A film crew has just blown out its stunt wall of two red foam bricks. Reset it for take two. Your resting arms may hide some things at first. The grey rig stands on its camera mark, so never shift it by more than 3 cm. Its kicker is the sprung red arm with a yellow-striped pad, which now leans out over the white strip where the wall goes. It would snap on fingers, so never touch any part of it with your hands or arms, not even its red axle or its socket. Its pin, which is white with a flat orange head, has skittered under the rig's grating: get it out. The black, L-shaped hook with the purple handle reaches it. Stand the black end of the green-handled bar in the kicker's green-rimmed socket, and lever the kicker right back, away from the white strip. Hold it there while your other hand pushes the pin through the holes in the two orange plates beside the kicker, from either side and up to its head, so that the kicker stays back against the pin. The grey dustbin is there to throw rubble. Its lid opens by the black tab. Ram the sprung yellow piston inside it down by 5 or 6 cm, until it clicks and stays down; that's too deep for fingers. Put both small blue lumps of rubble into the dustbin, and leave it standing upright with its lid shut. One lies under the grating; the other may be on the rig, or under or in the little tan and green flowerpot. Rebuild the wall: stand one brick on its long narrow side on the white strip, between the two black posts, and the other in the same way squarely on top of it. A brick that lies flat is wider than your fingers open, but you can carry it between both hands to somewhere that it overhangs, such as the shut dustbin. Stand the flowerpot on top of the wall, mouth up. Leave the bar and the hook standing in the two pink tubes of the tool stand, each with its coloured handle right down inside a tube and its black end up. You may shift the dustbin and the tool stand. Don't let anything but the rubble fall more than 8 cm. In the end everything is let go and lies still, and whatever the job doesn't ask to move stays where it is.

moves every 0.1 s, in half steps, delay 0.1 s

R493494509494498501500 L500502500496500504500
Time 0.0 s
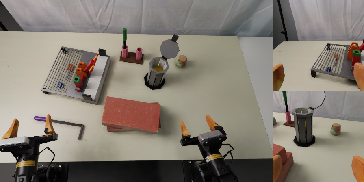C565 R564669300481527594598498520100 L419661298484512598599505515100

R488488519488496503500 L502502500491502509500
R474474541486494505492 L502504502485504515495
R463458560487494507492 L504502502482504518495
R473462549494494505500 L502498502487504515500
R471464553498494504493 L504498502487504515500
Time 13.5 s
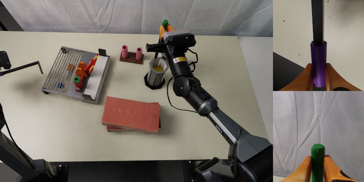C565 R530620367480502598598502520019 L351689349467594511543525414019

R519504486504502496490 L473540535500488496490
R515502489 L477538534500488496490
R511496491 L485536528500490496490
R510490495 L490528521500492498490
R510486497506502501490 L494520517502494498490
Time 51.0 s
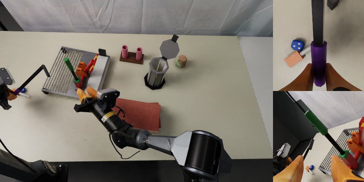C565 R458656322434512575562565544040 L377694329515597519562506421019

L535486489499498490490
L529488489499498492490
L527488487497498492490
L527488487497498492490
L527488487497498492490
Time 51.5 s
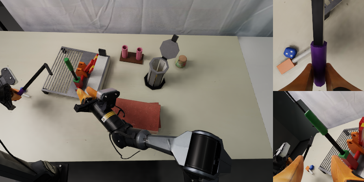C565 R458656322434512575562565544040 L383693328520596520564503423019

L529488487497500492490
L527488487497500492490
L521488490
L515490491
L513490491
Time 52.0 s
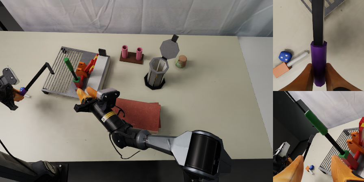C565 R458656322434512575562565544040 L386692327523595520565500424019

L511492491
L511492491
L511492491
L509494493
L506496495
hold
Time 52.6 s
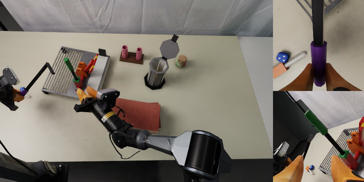C565 R458656322434512575562565544040 L387691327524595519565499424019

hold
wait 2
L509490493504496498490
L521478486508494495490
L543460470513490489490
L556448458519486486490
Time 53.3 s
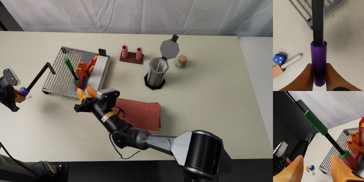C565 R458656322434512575562565544040 L390689325525594521565499424019

L562448454521484484490
L560452454523486486490
L556456456521488486490
L556464458521488490490
L557470460521490492490
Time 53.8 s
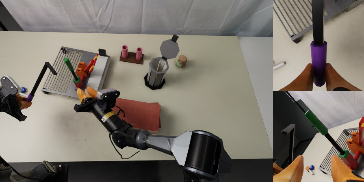C565 R458656322434512575562565544040 L404678315532587538574502432019

L552480473520492494490
L545488484518496496490
L540498502516500500490
L540504514514502503490
L545510534515504505490
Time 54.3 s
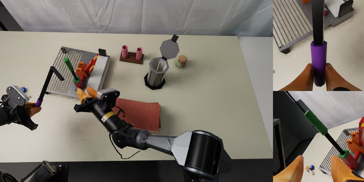C565 R458656322434512575562565544040 L415674310534581548576506435019

L555514547513506505490
L546514544511504505490
L542512538508502503490
L537512533506500501490
L533512529
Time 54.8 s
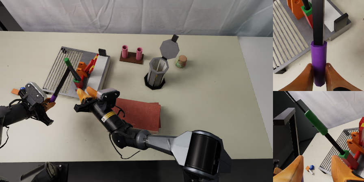C565 R458656322434512575562565544040 L428677317535578553572514432019

L527512526504498502490
L520512522
L512510517
L507510513500498500490
L505510514
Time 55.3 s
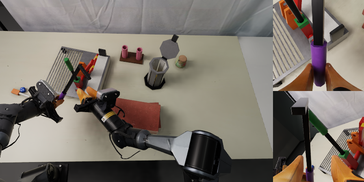C565 R458656322434512575562565544040 L434678321536576554570516431019

L509512513
L509512513
L509510511
L505508510
L499508508
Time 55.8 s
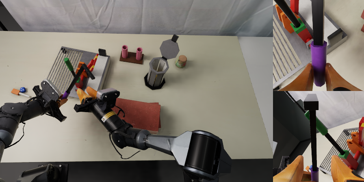C565 R458656322434512575562565544040 L438679322536576554570516430019

L495508507
L493508507
L493506507
L493506507
L495504507
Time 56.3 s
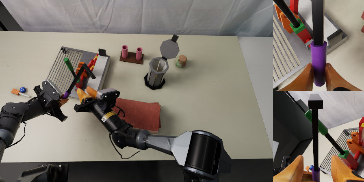C565 R458656322434512575562565544040 L438680322536576554570516431019

L496502504
hold
hold
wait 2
R489504511504496500500
R478506520506492499500
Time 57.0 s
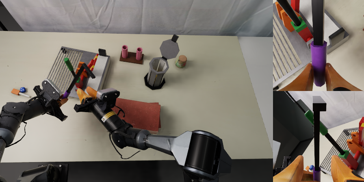C565 R458656322434512575562565544040 L437680322535577554571516431019

R467510529506490501500
R463516530506490499500
R470518523504492500500
R474516519
R477514516
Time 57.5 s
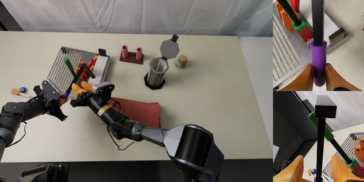C565 R452656328430507571559563551040 L437680323535577554571516431019

R479512516
R485514513
R487514511
R487514511
R487514513
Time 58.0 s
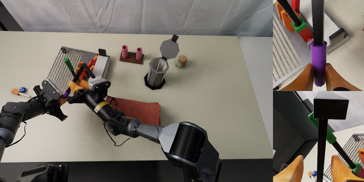C565 R449656331430507571558563552040 L437680323535577554571516431019

R487512513
R491512509
R494512505
R496514502
R496514502500500498460
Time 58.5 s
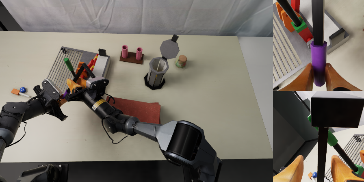C565 R447656332430507571558564551040 L437680323535577554571516431019

R498510500500500498460
R500506500500500498476
R500500500500500500492
R500500500500500500492
R500500500500500500492
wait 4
L500500500500502500514
L500500500500502500513
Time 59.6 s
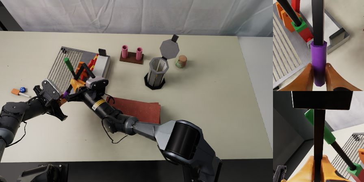C565 R447658333430508571558563551010 L437680323535577554571516431019

L500500500500500500509
hold
R500496500
R500496500
R500496500
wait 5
L491486487
L484470475
L476452464
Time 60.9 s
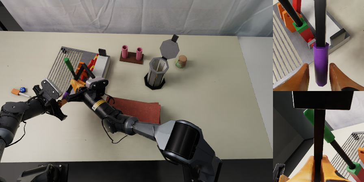C565 R447659333430509570559563551010 L436679322535576554571516432030

L474440458
R512484501 L471442465498500502500
R524472502502504498492 L467452473494498503500
R545456506501506494492 L466464485492498505500
R563450510501510490492 L469474493492496505500
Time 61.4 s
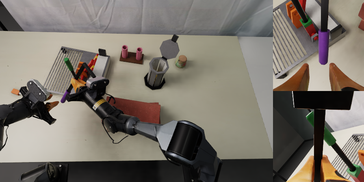C565 R448655333430508571559562552010 L431670316534577553572515432030

R557464513497508490492 L476482496494496505500
R564474516497510486492 L474494506492496503506
R570480519496510482492 L471504515490496501505
R556490515496508484492 L475506514490496501500
R558492523496508484492 L464512526488494501500
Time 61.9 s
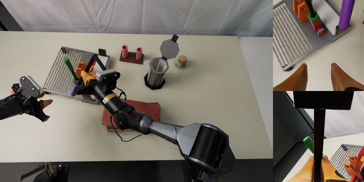C565 R460646336435511575567556549010 L425668318532580550573514433035

R565496528496508480492 L449518537484490504500
R557500525496508482492 L453518535484492504500
R553502527496508482492 L445522537484490504500
R549506529496506482492 L440526540484490504500
R552508535496506480492 L432530547482488506500
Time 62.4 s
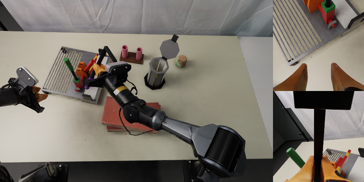C565 R471643342441517579575548545010 L417672324529586542575507434035

R548508542498506480492 L428532545482486506505
R543508546500508480492 L424534543483486508505
R537504549500508480492 L421534540483486508500
R523502532499504488492 L444522525488490505500
R520508540501504486492 L444522521488490505500
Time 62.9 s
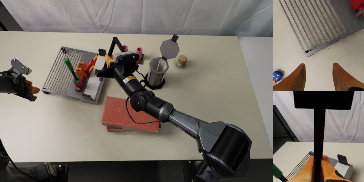C565 R481642351449522583583536542010 L404680333524591533580501440039

R519512554500506484492 L438528524487488507500
R523512570502508480492 L426534529485486507500
R524514578504510482492 L422538524483484508500
R522514582504510484492 L420540520483484508500
R518516583504510484492 L419538516483484508500
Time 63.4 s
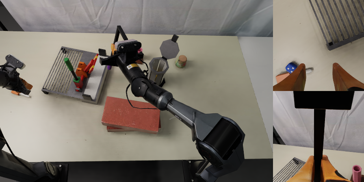C565 R485643365457523587589524538010 L391687340518595526585499447039

R518518583506512483492 L429534511485486507500
R516518583506512483492 L436528506487488507500
R516520583507512485492 L442524504489490507500
R520520584507514485492 L454518500491492507500
R522520578507516487492 L466512497492492505500
